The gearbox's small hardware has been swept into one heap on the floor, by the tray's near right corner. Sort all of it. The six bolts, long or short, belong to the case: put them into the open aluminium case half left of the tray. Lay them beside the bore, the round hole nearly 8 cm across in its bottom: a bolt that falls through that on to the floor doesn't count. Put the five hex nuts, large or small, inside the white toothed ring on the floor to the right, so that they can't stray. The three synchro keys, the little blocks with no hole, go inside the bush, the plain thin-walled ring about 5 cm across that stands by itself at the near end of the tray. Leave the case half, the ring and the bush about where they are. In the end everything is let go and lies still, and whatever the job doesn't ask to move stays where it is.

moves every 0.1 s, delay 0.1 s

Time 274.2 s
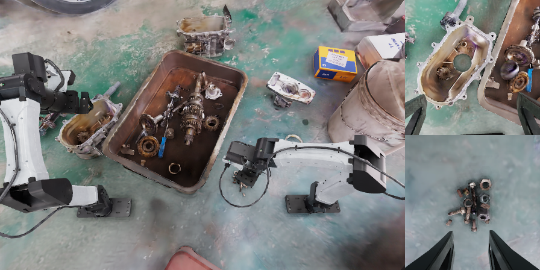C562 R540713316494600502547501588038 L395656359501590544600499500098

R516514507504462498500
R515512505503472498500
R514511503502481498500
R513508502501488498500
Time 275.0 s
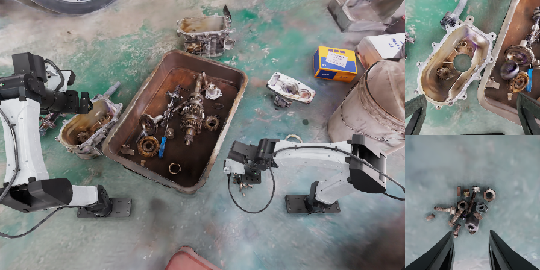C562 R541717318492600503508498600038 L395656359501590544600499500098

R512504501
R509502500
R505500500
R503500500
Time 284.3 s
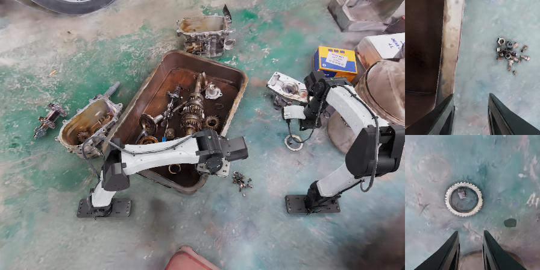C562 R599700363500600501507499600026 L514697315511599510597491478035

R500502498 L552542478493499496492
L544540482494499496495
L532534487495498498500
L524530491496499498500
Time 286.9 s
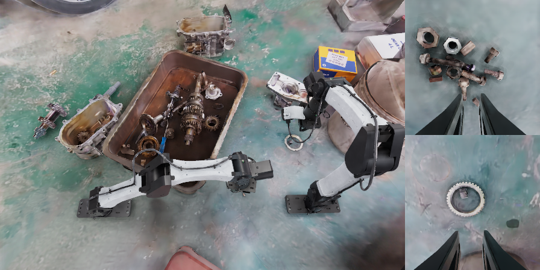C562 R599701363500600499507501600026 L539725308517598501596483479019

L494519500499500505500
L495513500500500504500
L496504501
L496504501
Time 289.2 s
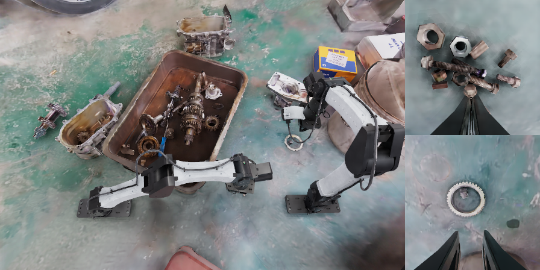C562 R599701363500600499507501600026 L537729308512599501597488479005

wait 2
L504487500500500496496
L507475501500500494496
L508462501500500491496
L511448501501500487496
L506441503501500487496
L500435505501501487496
L485430511501502489496
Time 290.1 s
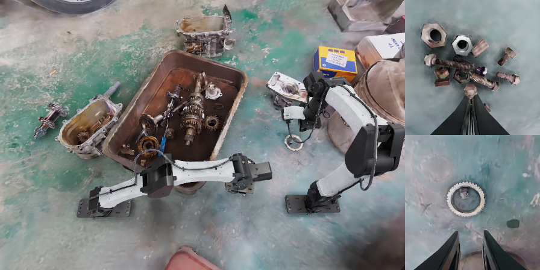C562 R599701363500600499507501600026 L537727308513599501597487479005

L473431515501504492496
L458427522501505493496
L449424528502506493496
L440425529502507494496
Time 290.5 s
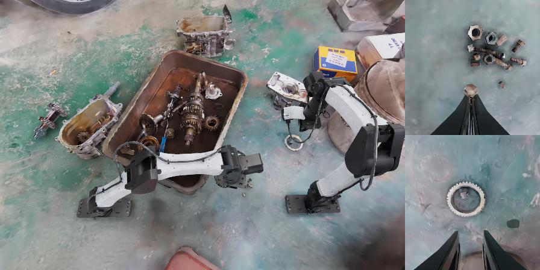C562 R599701363500600499507501600026 L525716311512599501597488478005

L436429528502509494496
L432441528502509494496
L429452527502510495496
L426462527502510496496
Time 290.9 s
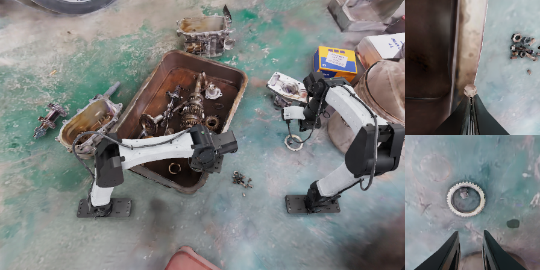C562 R599701363500600499507501600026 L503701320511599501596490474005

L426468526502511496496
L426472526502511496496
L426474525503512496496
L426476525503513495496
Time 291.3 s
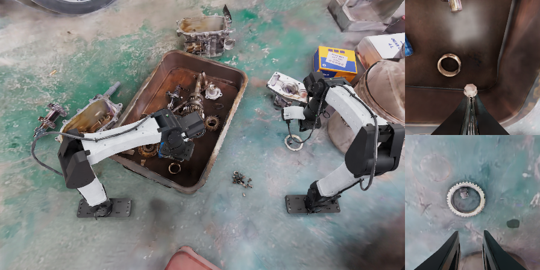C562 R599701363500600499507501600026 L477697330507600499595493470005

L425477524504513496496
L426479524504514496496
L426481523505515496496
L427482523505515497496
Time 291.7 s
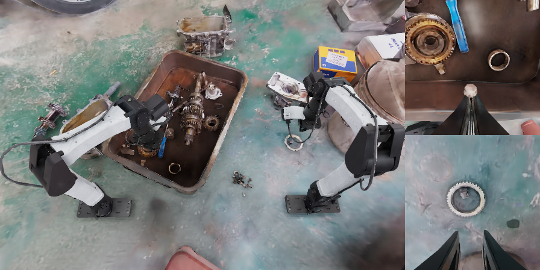C562 R599701363500600499507501600026 L451694339505600497594495466005

L427483522505516497496
L427483523506517498496
L427484522506517499496
L427483523507518500496
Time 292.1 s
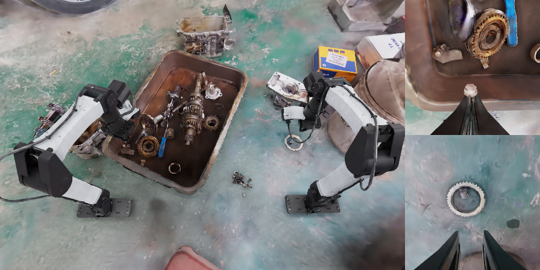C562 R599701363500600499507501600026 L424693347504600494593494463005

L427482527508518501496
L428483529508517502496
L430483527507517503496
L437483524507516503496
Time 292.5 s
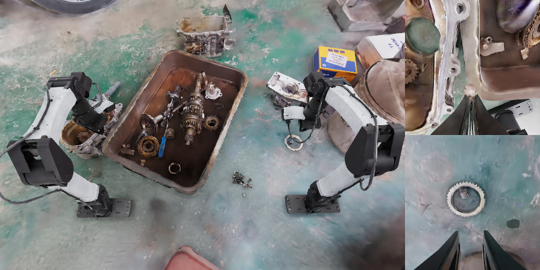C562 R599701363500600499507501600026 L400691355504600494589494456005

L444484521507515504496
L456488516506513503496
L464492513506510503496
L477494509506508503496
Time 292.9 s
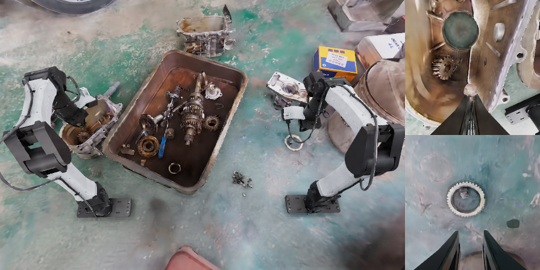C562 R599701363500600499507501600026 L382692361503600494585495448005

L486494506506506503496
L492490506507504503496
L494489504506503503496
L494489503506502502496
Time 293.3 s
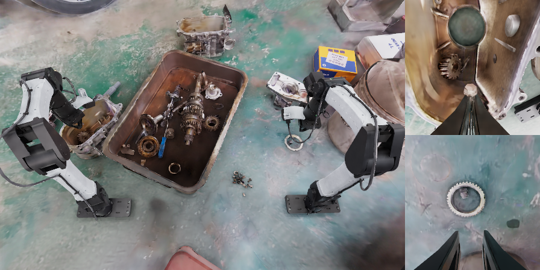C562 R599701363500600499507501600026 L379694362502600494583495444005

L494488503506501502496
L495488503506501502496
L495488503506501502496
L496488503506501502496
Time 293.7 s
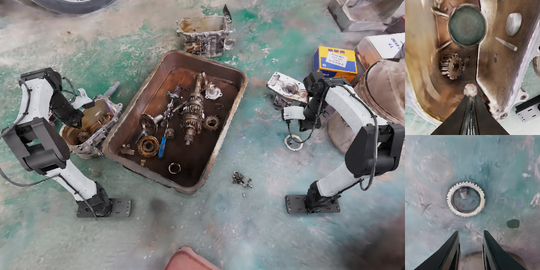C562 R599701363500600499507501600026 L378694362502600494582495443005

L497488502505500502496
L499488502505500502496
L499490502504500502496
L499494501503500501496
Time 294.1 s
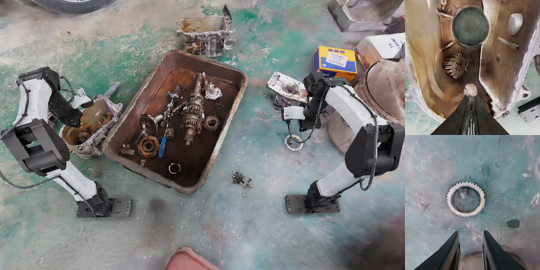C562 R599701363500600499507501600026 L377692362501600497582498443005

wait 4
L501505498498500499496
L501510497496500499496
L502523492490500498496
L502537488485500496496
L504554482478500494496
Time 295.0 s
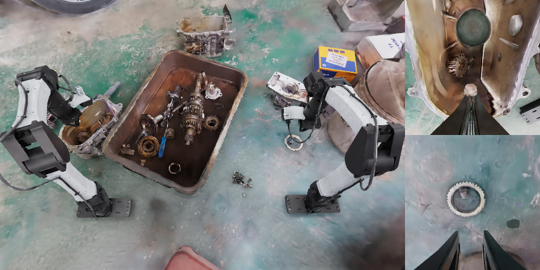C562 R599701363500600499507501600026 L377692362500600498582499443005

L505566478473500493496
L505562479475500494496
L505555481479500495496
L504547485485500497496
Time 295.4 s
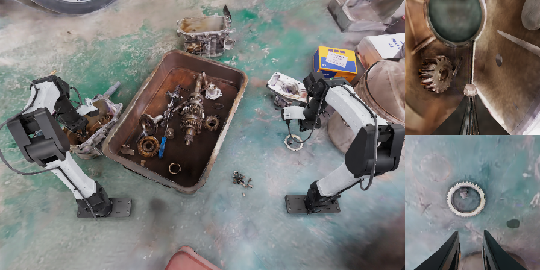C562 R599701363500600499507501600026 L378708358506597478581482444005

L504543487489500498496
L505535488491500498496
L506528487492500498496
L506521488492500498496
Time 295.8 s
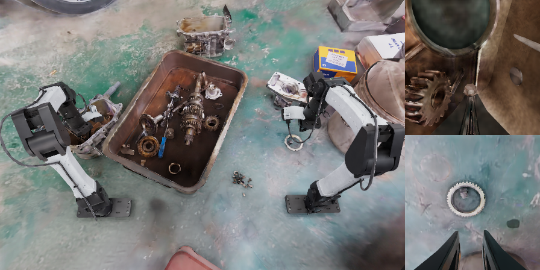C562 R599701363500600499507501600026 L377717358507596473581479445005

L506517488492500498496
L506515488492500498496
L506514489493500498496
L506514489493500498496
L506514489493500498496
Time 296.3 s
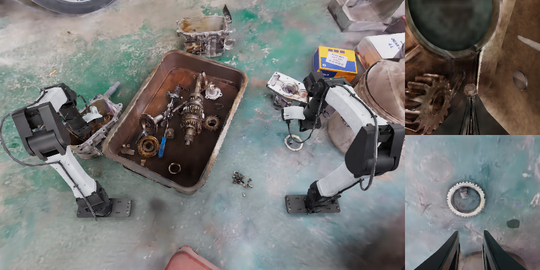C562 R599701363501600499507501600026 L378719357507596473581478445005

L504512491494499498496
L502506495496499499496
L501502498
hold
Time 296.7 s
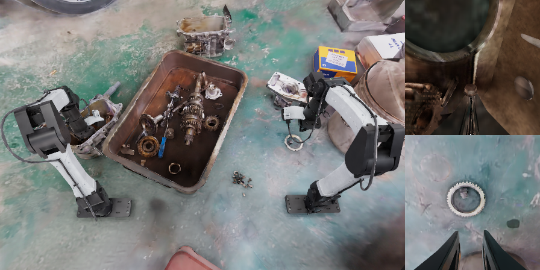C562 R599701363501600499507501600026 L378722355509594468580474446005

hold
hold
R497501497500502501500 L500500499500500500514
R493502493500504501500 L500500500500500500509
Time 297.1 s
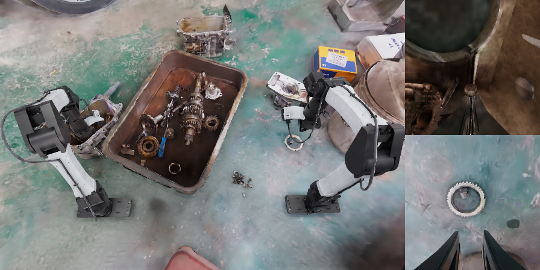C562 R599701363501600499507501600026 L378722355509594468581474447006

R483504484500509501500 L500495500500500500506
R474503477502514502500 L500490500
R463502467504522503500 L500475501502500500500
R455502460504529504500 L499462505504500501500
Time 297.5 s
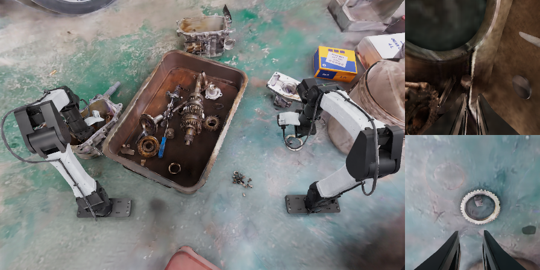C562 R594704355501600496513504599026 L379721354510593465581472448014

R447505452503535506500 L496445516515500504500
R443507450502540507500 L493433525525500507500
R442508447500543508500 L493429525528500507500
R442509447499546509500 L495433521525501506500
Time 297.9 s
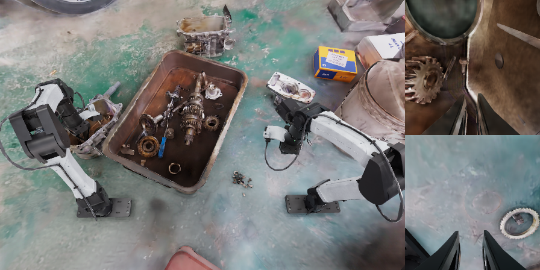C562 R578707339499600499536501593026 L378708357506597475581481445014

R442509446498547509500 L498446515519501504500
R443509445497548508500 L499454513516501502500
R447508448496547508500 L501464510513501501500
R451508452495546507500 L501469508512501501500
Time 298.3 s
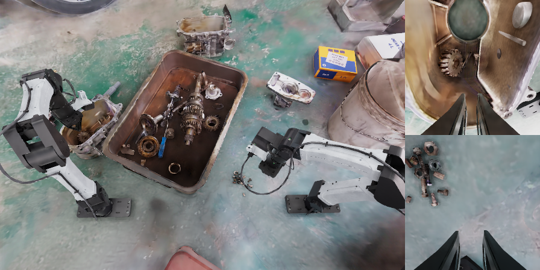C562 R558711320492600502565503576026 L376695361500600490582494443014

R460510459494542504500 L502475505509501500500
R465511465495537503500 L502478504508501500500
R473513477497529501500 L502481504507501500500
R478515487498523499500 L502482503507501500500
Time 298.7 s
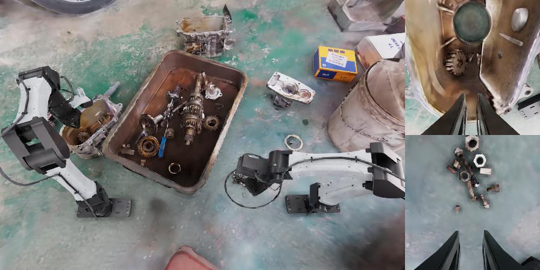C562 R546716305490600500586509551026 L376693362500600493582497443014

R484512497500515498500 L502482503507501500500
R487508501501509499500 L502482503507501500500
R487500504502505502500 L502484503506501500500
R486495504502503503500 L501490502504501499500
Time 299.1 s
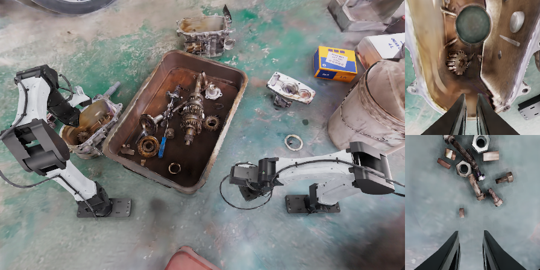C562 R545722302496600499592504538026 L376690362499600497582499443014

R487494504502502504500 L501497501
R486493504502501504500
R487493504502501504500
R486493504502501504500
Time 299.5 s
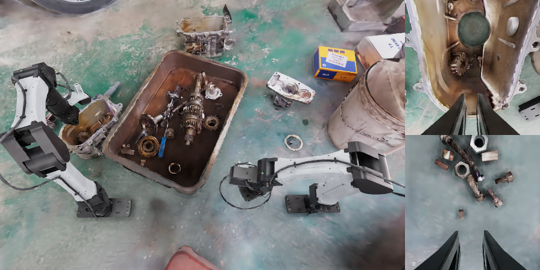C562 R544722302497600499593503536026 L377688363500600500582500442014

R489494503502501504500
R493496502
R498498501
R498498500
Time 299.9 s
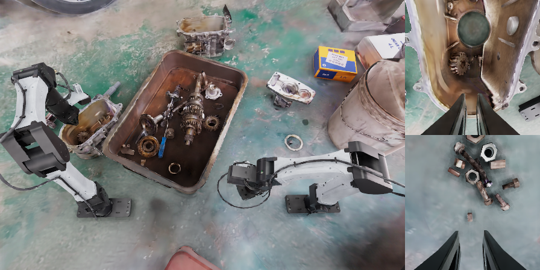C562 R542721303494600501593506536026 L377688363500600500582500442014

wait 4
R499506500500499499505
R498513501500499497506
R500519500499500494495
R503521500499500493492
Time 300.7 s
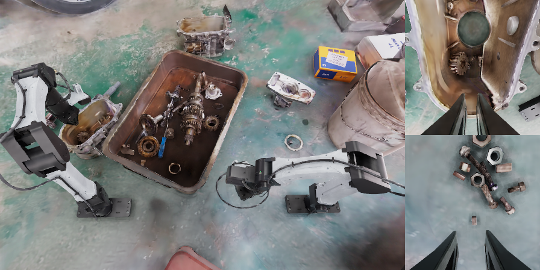C562 R540722303494600501593505536029 L377688363500600500582500442014

R502517500499500495500
R502514500499500496500
R503513500499500496500
R503512499499500496500
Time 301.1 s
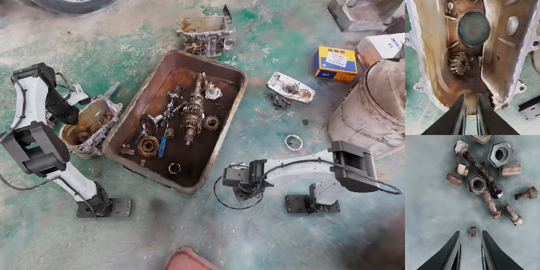C562 R540727303498600501593502536023 L377688363500600500582500442014

R503508499499500496500
R503505499
R503503500
R504503499
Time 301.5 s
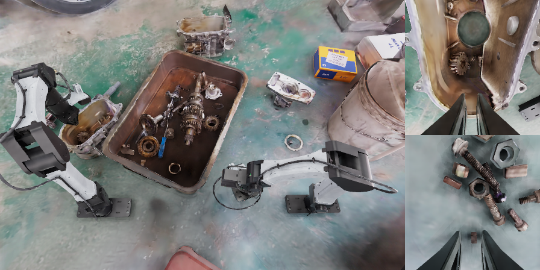C562 R540729303500600500593500536023 L377688363500600500582500442014

R504503499
R504503499
R503502500
R502502500
